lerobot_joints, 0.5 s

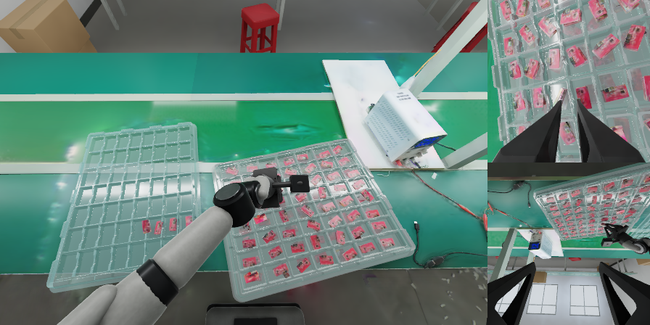R joints 50 78 112 -142 17 -67 -87, 280 -248 354, 58 -2 -81, 1 100 -2, 89. L joints -38 14 -51 -72 -10 23 -46, 545 -38 63, 20 -48 -85, -98 -2 -22, 21. Camera 333 64 615, 49 -1 -87, 0 -100 1
{"right_j1.pos": 50.0, "right_j2.pos": 77.6, "right_j3.pos": 112.5, "right_j4.pos": -142.2, "right_j5.pos": 16.8, "right_j6.pos": -66.6, "right_j7.pos": -87.4, "right_grip.pos": 99, "left_j1.pos": -38.2, "left_j2.pos": 14.2, "left_j3.pos": -51.3, "left_j4.pos": -72.3, "left_j5.pos": -9.7, "left_j6.pos": 22.8, "left_j7.pos": -46.0, "left_grip.pos": 23}

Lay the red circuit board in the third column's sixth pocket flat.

{"right_j1.pos": 50.0, "right_j2.pos": 77.6, "right_j3.pos": 112.5, "right_j4.pos": -142.2, "right_j5.pos": 16.8, "right_j6.pos": -66.6, "right_j7.pos": -87.4, "right_grip.pos": 99, "left_j1.pos": -39.9, "left_j2.pos": 17.0, "left_j3.pos": -51.4, "left_j4.pos": -69.3, "left_j5.pos": -16.8, "left_j6.pos": 6.4, "left_j7.pos": -46.8, "left_grip.pos": 24}
